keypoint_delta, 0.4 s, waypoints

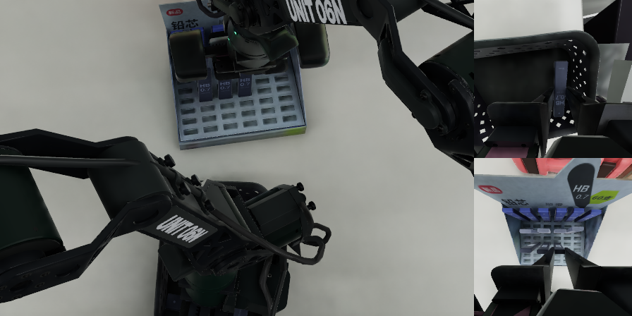R 19 730 450, -4 95 30, 99 -1 16, 17. L -25 793 150, -2 99 -12, -16 -12 -98, 18. Camera 838, 1 92 40, 100 -1 0

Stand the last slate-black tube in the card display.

R500502500487499498512499502 L504451505501504523496499488
